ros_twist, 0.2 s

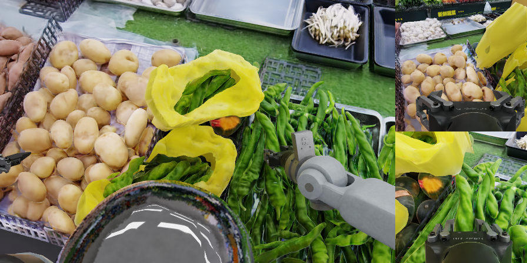R 549 -91 87, 60 31 -74, 46 -89 0, 42. L 301 465 291, 74 -30 -60, -38 -93 0, 102. Camera -35 -39 1069, 51 14 -85, 26 -96 0

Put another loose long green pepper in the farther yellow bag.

right_twist: {linear: {x: 0.002, y: 0.001, z: -0.005}, angular: {x: 0.00, y: 0.00, z: 0.00}}
right_gripper: {position: 0.033}
left_twist: {linear: {x: 0.000, y: 0.000, z: 0.000}, angular: {x: 0.00, y: 0.00, z: 0.00}}
left_gripper: {position: 0.102}
